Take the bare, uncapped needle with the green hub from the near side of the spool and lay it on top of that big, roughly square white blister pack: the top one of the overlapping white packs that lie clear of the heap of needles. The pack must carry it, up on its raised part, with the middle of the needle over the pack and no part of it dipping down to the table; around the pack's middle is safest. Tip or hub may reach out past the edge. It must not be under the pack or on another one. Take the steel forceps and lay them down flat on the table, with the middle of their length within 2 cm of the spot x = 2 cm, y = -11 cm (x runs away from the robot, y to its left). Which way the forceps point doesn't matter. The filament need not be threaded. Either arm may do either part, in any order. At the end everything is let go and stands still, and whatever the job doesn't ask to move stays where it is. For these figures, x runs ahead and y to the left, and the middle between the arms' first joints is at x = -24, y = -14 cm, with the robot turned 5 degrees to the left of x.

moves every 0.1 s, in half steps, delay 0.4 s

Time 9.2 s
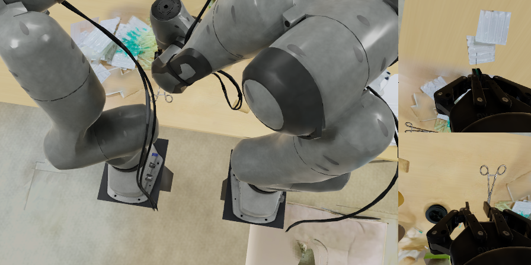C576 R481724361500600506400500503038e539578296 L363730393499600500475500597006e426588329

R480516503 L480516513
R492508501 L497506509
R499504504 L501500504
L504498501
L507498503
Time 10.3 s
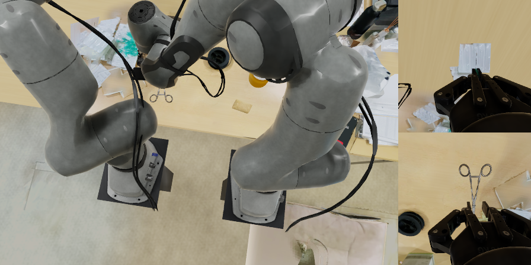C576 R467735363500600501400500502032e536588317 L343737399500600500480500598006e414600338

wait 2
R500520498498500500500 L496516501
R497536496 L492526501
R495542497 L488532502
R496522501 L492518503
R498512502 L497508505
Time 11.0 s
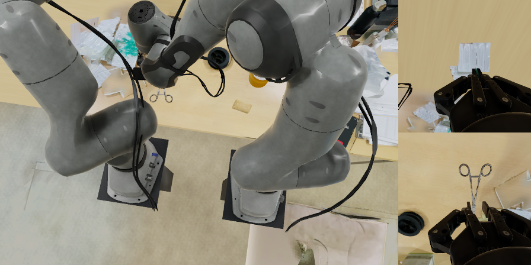C576 R467736363500600500400500502032e535589317 L343737399501600500481500598006e414600338

R498514500 L497506505
R500520500 L496510503
R498518500 L496512501
R500508502 L496506503
R498508500 L496506503
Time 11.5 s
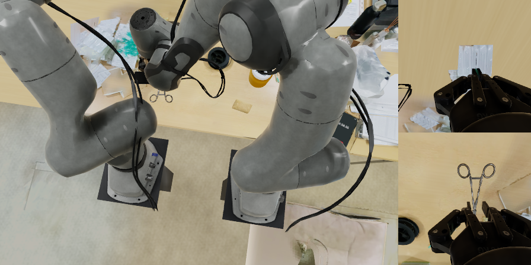C576 R466743362500600500400500502032e533593322 L342742399501600500481500598006e412603339

R498510500 L496508503
R498510500 L498510502
R500506500 L498508502
R500504502 L498504502
L496504503
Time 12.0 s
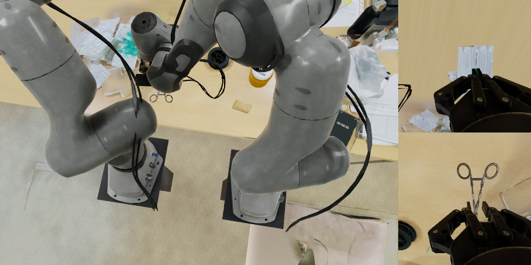C576 R466747362500600500400501502032e532595324 L342743399501600500481500598006e412604340

L498502502
hold
hold
hold
hold
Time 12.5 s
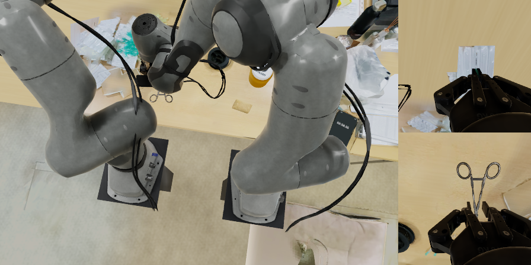C576 R466748362500600500400500502032e531596324 L342745399501600500481500598006e411605340

hold
R500500498500498500469 L498502500500502500516
R500500498500498500469 L498502500500502500516
R500502498500498500471 L498500500500500500515
R500502498500500500481 L500500500500500500507
R500502498500500500484
R500502498500500500484
R500502498500500500484
hold
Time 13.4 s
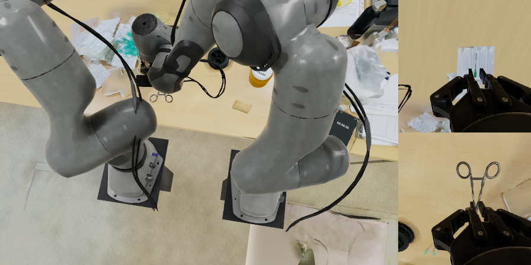C576 R466748363500600500400500501017e532595323 L341745399501600500481500598021e411605340

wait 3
R503486495 L500490500
R507468495 L500482500
R544440481 L502460500
R578420470 L502446498
R608444453 L502438498
R609476449 L501442496
R609504447 L501444496
R612506452 L504444497
R591514462 L504452497
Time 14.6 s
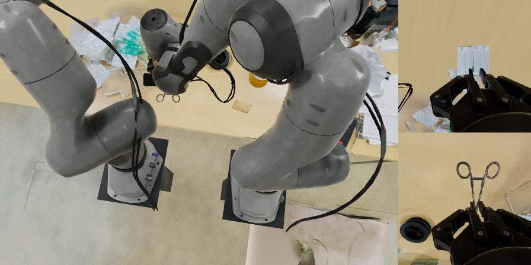C576 R477737358501600500400501502017e537586314 L341736399501600501481499598021e413600337

R568522469 L504462497
R538522484 L502478498
R525516494 L502484500
R510504500 L502494500
L500498498
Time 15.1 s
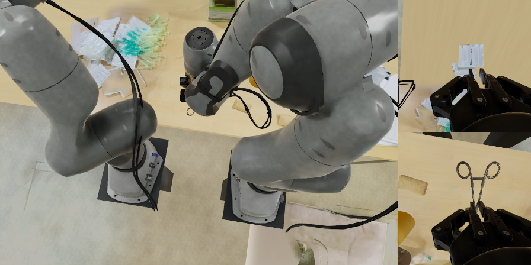C576 R503739346500600500400500501017e543579301 L341723399501600501481499598021e416594332

hold
hold
hold
hold
hold
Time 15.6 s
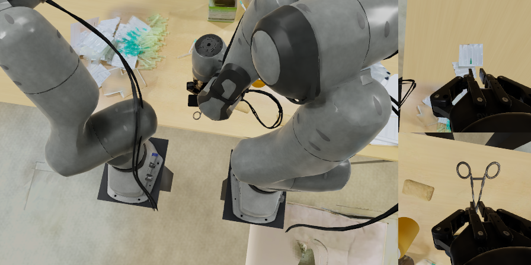C576 R507742344500600500400500501017e545580304 L341720399501600501481499598021e417593331

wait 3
R500510500
R500518500
R498522500
R498518502
R498510502
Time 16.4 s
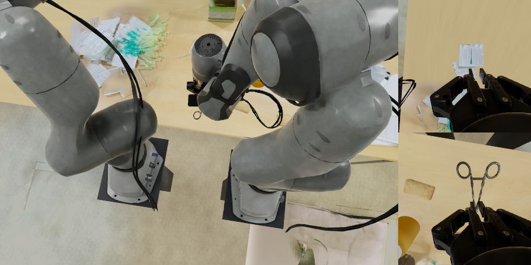C576 R507742344500600500400500501017e544580304 L341720399501600500481500598021e417593331

R498512502
R498516502
R498516502
R498510502
R500504502
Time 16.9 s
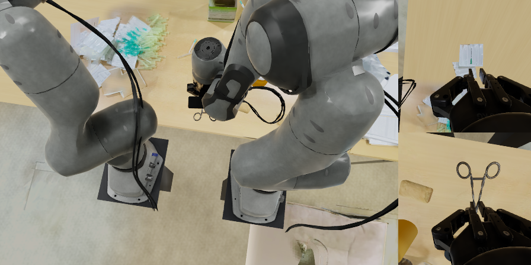C576 R507746344501600500400501501017e543582308 L341720399501600500481500598021e417593331

R500504500
R500504500
R500504500
R500504500
R500504500
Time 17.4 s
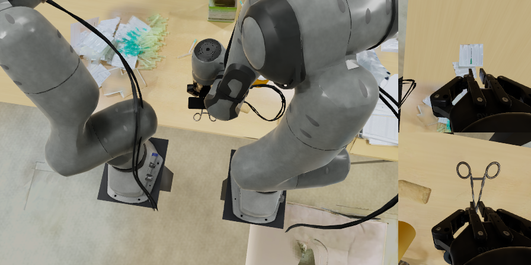C576 R507747344501600500400501501017e542583311 L341720399501600500481500598021e417593331

R500504500
R500504500
R500504500
R500504500
R500504500
R500504500
R500504500
R500504500498500500516
R500504500498500500516
R500504500498500500516
R502504498498500500509
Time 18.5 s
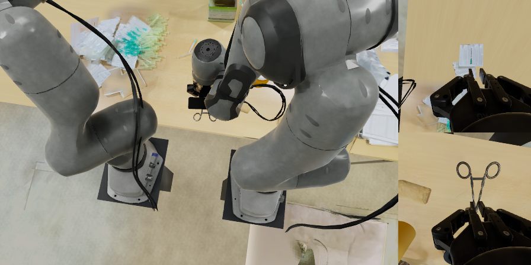C576 R507747344500600501400500501017e542583311 L341720399501600500481500598021e417593331

R504502497
R504502497
R504502497
R502502498
R502502498
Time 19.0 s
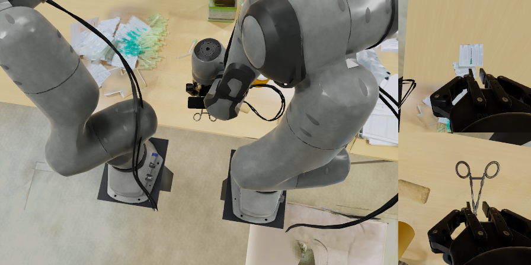C576 R507748345500600500400500501033e542583311 L341720399501600500481500598021e417593331

R502502498
R502502498
R502488498
R502472498
R502426500
R502390500
R505388495e435450285
R503392491e433470286
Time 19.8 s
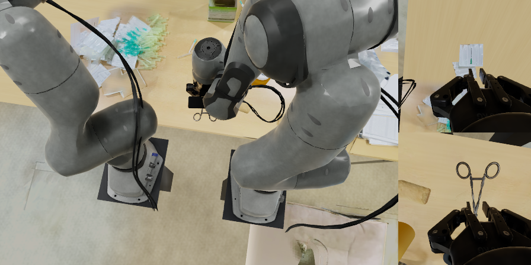C576 R507747344500600499400500501033e543583309 L341720399501600500481500598021e417593331

R502410488e448484318
R496428486e464494356
R492462489e482500420
R500494498
R505506503
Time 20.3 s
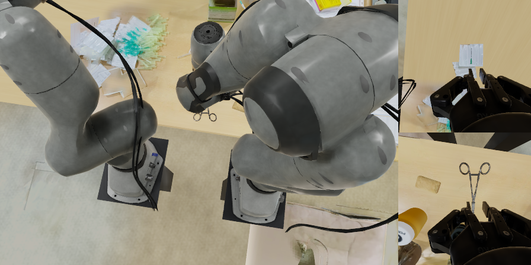C576 R508730346501600499400501502033e540575285 L341720399501600500481500598021e417593331

R503500504
R500496502
R502496502
hold
hold
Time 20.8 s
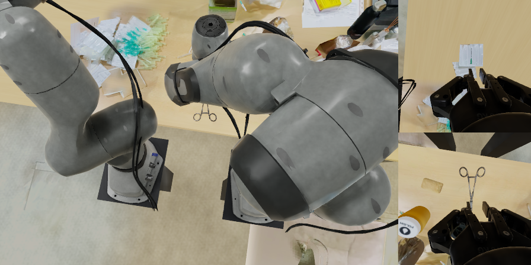C576 R507723344500600499400500501033e535574270 L341720399501600500481500598021e417593331

hold
hold
hold
hold
hold
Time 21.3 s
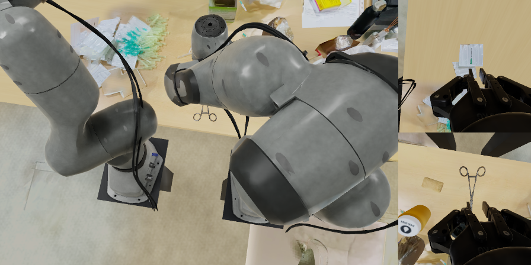C576 R507723344500600499400500501033e535574269 L341720399501600500481500598021e417593331

hold
hold
hold
hold
hold
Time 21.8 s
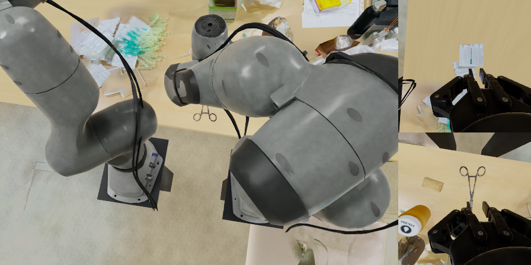C576 R507723344500600500400500501033e535574269 L341720399501600500481500598021e417593331

hold
hold
hold
hold
hold
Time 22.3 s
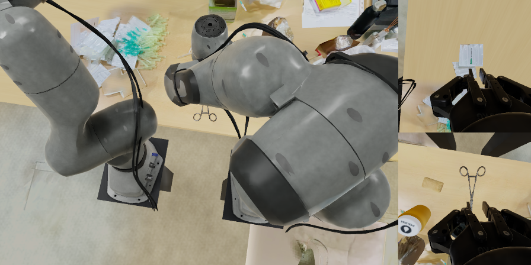C576 R507723344500600500400500501033e535574269 L341720399501600500481500598021e417593331

done
